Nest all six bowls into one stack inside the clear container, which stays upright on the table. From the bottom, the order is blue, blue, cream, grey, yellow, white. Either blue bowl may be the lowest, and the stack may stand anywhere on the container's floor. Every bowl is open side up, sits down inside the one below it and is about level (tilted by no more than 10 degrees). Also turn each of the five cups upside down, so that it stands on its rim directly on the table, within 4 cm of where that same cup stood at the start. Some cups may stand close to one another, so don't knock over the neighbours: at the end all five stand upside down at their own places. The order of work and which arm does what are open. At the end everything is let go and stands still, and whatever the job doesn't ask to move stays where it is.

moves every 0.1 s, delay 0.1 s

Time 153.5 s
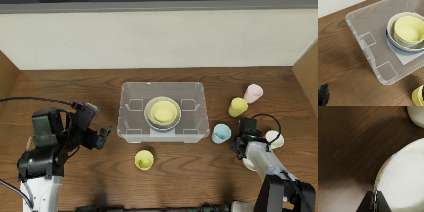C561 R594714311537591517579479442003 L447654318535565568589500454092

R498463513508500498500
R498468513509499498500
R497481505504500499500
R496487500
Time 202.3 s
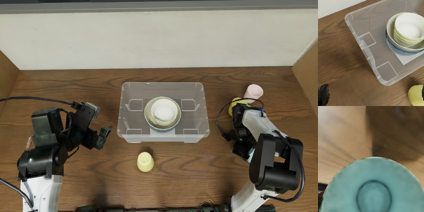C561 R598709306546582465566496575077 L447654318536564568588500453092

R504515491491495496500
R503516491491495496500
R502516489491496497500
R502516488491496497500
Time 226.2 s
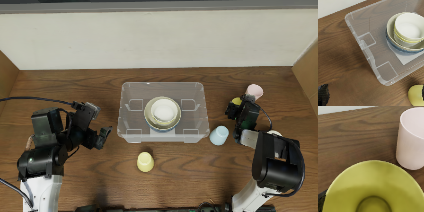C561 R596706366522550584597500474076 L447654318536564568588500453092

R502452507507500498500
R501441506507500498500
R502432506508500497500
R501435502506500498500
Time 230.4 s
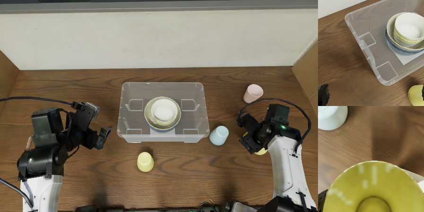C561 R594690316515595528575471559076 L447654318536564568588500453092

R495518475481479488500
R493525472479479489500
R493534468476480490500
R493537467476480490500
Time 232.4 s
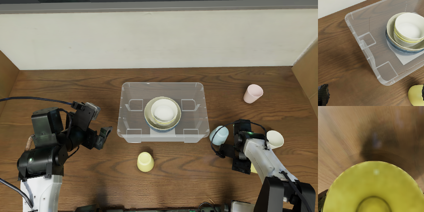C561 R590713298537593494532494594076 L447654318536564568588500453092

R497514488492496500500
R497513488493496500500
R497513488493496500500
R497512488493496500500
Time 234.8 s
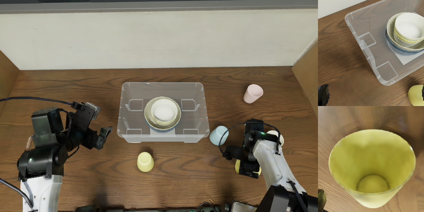C561 R593706294528596491531499595091 L447654318536564568588500453092

R503483502509497521500
R501489505511496519500
R499492506510496517500
R498492508510519511500
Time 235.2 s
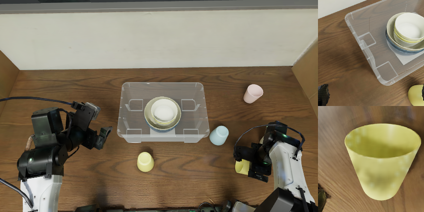C561 R595703292509599494532503595091 L447654318536564568588500453092

R498491510509542506500
R499492509507562503500
R501492508506574502500
R502492508506580501500
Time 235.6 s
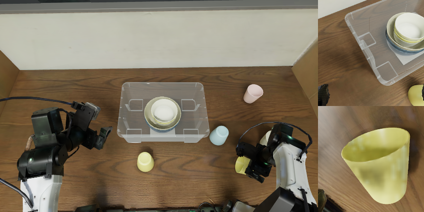C561 R594703292503600497562501579091 L447654318536564568588500453092

R502492508506582501500
R502492508506584501500
R502492508506584501500
R503492508505584500500
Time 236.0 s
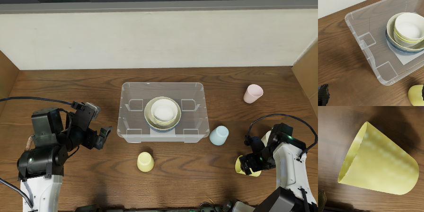C561 R594703291502600497599499515091 L447654318536564568588500453092

R503492508505584500500
R503492508505584500500
R503491507505585500500
R503491508505585500500
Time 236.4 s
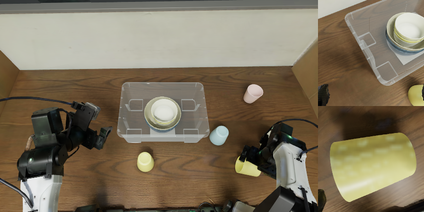C561 R594703291501600496580497440091 L447654318536564568588500453092

R503491508505584500500
R503492508505584500500
R503492508505584500500
R504491507505562500500
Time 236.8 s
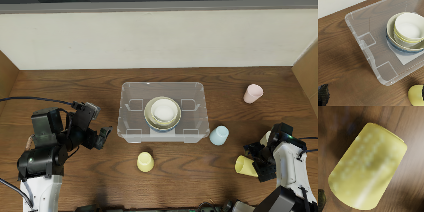C561 R593703291500600497515497401091 L447654318536564568588500453092

R504492507504540499500
R505492507504522499500
R505492507504513499500
R505491507504508499500
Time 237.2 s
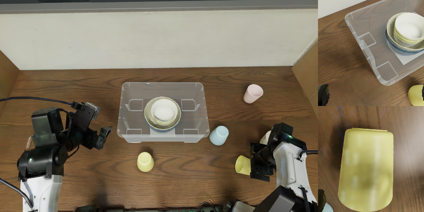C561 R593703291500600497477497403091 L447654318536564568588500453092

R505491507504506499500
R504493506503504500500
R503495503
R501497501
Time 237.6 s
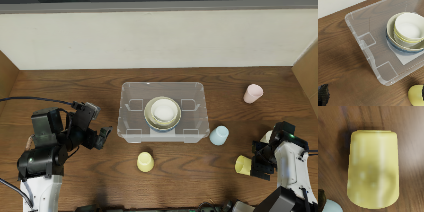C561 R594702293500600500471500404091 L447654318536564568588500453092

hold
hold
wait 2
R507506498502499507500
R513512496505499514500
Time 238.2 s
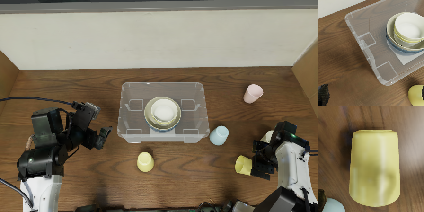C561 R594701293499600501469500405091 L447654318536564568588500453092

R514517496507497520500
R509519500509494523500
R504517504511492523500
R500516506512492523500
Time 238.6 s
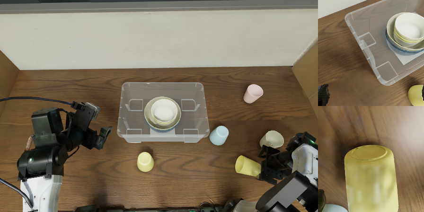C561 R600706290479598504465497407091 L447654318536564568588500453092

R498515505513493523500
R498516506513494523500
R498516505513495523500
R498515506514495523500
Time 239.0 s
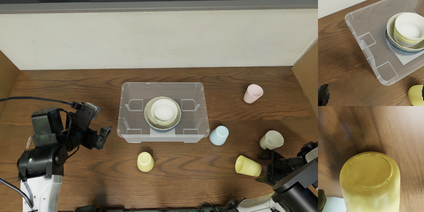C561 R602712290455589511467495406091 L447654318536564568588500453092

R498513505513496519500
R498511506512496515500
R497505505510496509500
R497502505507497505500
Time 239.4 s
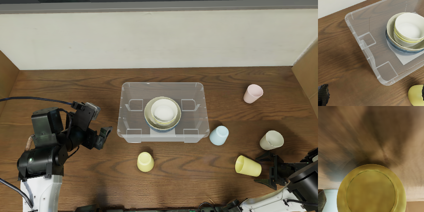C561 R602716290438576517469496405091 L447654318536564568588500453092

R497500503505498502495
R497501502503499502495
R496502501502499502492
R496502501502499502492
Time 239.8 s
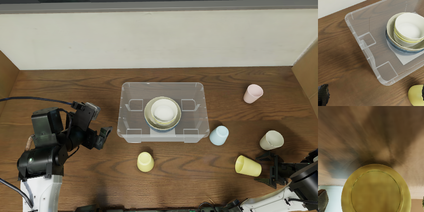C561 R602716291436575519470499404085 L447654318536564568588500453092

R496502501502499502492
R497502500501499502492
R497501500500500501492
R498501499500500501492
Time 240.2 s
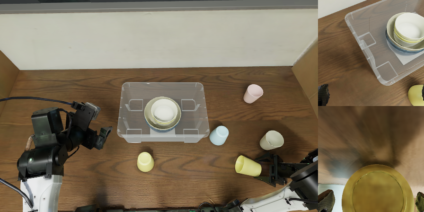C561 R602716292435573520471501404073 L447654318536564568588500453092

R498500499500500500492
R498500499499500500492
R498500499499500500492
R498500499499500500492
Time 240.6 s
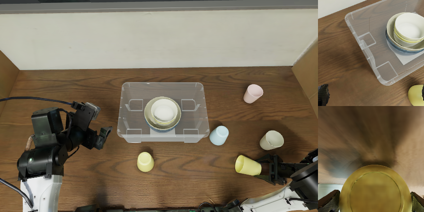C561 R602717292435573520471501404062 L447654318536564568588500453092

R498500499499500500492
R499500499499500500495
R499500499499500500495
R505489502501500497506
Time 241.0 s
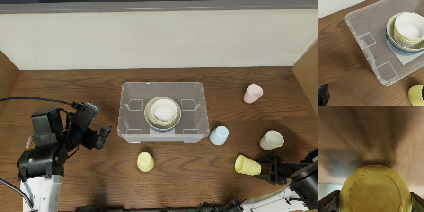C561 R601717292435573520471501404061 L447654318536564568588500453092

R510477504503500493500
R505472502501500496500
R501472500500500499500
R503482501
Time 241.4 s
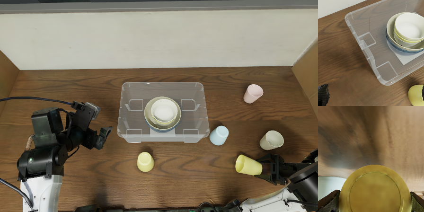C561 R600711291434572520471500404061 L447654318536564568588500453092

R506490503
R509492504502500496500
R509492504502500496500
R510493504502500495500
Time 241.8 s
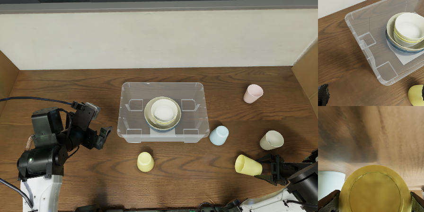C561 R599710290432571519471497404061 L447654318536564568588500453092

R510493505502500495500
R508494503501500496500
R505496502
R502498500
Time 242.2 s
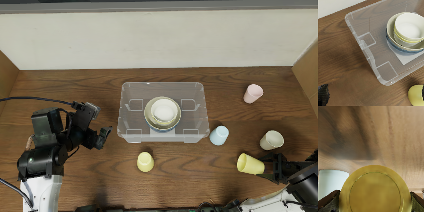C561 R601708291434573520471500404061 L447654318536564568588500453092

hold
hold
hold
hold
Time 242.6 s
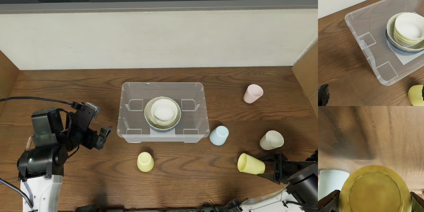C561 R601708291435573520471500404061 L447654318536564568588500453092

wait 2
R502493510502495493500
R505485519504491486500
R507481526505487480500
R508483528505486479500
R507488527504486480500
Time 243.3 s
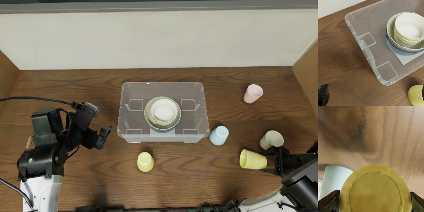C561 R603703297445582518481508402061 L447654318536564568588500453092

R507490526503486480500
R506490526503486480500
R506488526504487480500
R506488527504487480500
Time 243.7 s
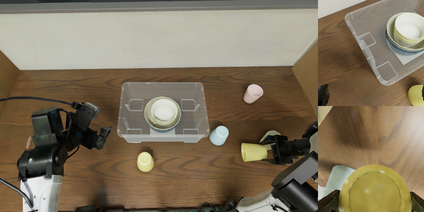C561 R604698306461591515500516401061 L447654318536564568588500453092

R506488527504487480500
R506488529505486479500
R506487529505486479500
R505487529506486479500
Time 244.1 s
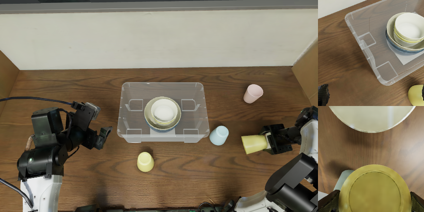C561 R604694315478596517518521404061 L447654318536564568588500453092

R505488529507486479500
R503491529507485478500
R502494529506485478500
R500500528505484479500
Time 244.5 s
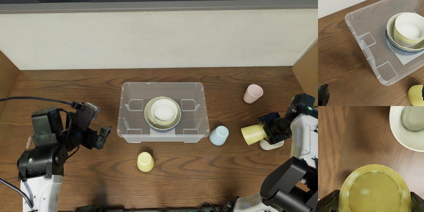C561 R605689326497597525536525410061 L447654318536564568588500453092

R498507525504485480500
R496514522504485480500
R494517521503485480500
R494517521503484479500
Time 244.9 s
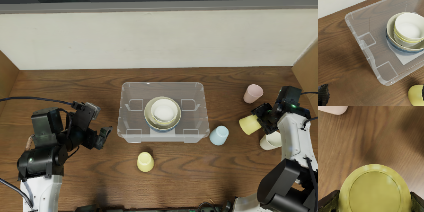C561 R605689338513592538554526420061 L447654318536564568588500453092

R493516522504484479500
R492516521504485479500
R491516521504485479500
R490516521504485479500
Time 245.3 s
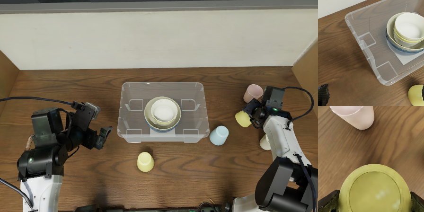C561 R602691348525582552570522432061 L447654318536564568588500453092

R490518521504485479500
R489521520503485479500
R487526520502486480500
R488536516499488482500
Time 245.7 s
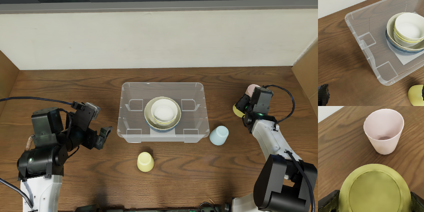C561 R599689359532566568583515446061 L447654318536564568588500453092

R489542510496490485500
R491543505495492488500
R494539500494494492500
R495537497493496494500
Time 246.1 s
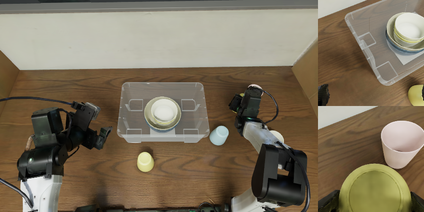C561 R596694365534557575589507455061 L447654318536564568588500453092

R496534495494497496500
R496533495494498497500
R495532495494498498500
R495531495494498498500
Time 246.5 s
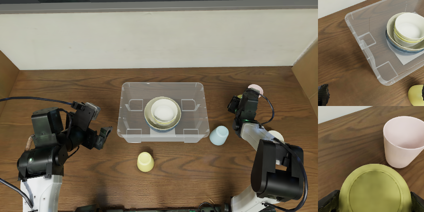C561 R596698366534556576590504457061 L447654318536564568588500453092

R495531495494498498500
R495530494494499498500
R496528494494499499500
R496525494494499499500
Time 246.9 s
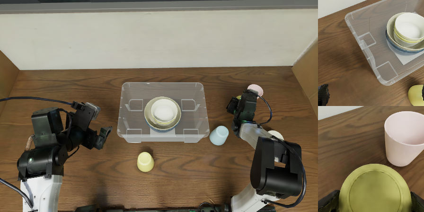C561 R596700366534556576590503457061 L447654318536564568588500453093

R496523494495499499500
R496523494495499499500
R496523494495499499500
R497520494495499499500
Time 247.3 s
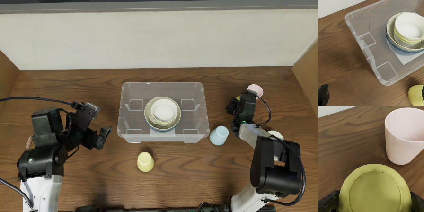C561 R596703365534557575590503457061 L447654318536564568588500453093

R498510497497499499500
R499502500
hold
hold
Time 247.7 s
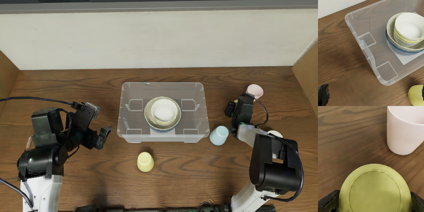C561 R595706364534559573591500458061 L447654318536564568588500453093

hold
hold
R500500500501500500532
R500500500500500500532
R500502499500500500517
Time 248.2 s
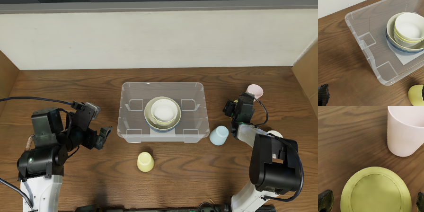C561 R595706364534558574591500458084 L447654318536564568588500453093

R500502498
R500502498
hold
R501476505504500499500
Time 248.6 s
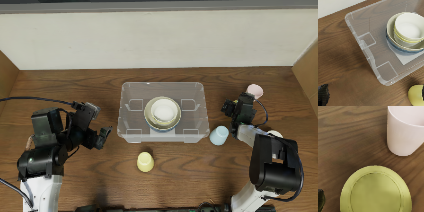C561 R595706364534559574591500458092 L447654318536564568588500453093

R502451510509500498500
R502443509507500499500
R502435510506500499500
R511439515506494499500
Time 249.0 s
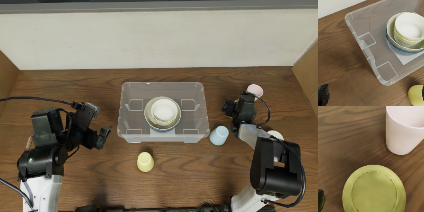C561 R595702363534561572591499458092 L447654318536564568588500453093

R519447519507488498500
R522459522507481499500
R524469523507476499500
R520477527506472499500
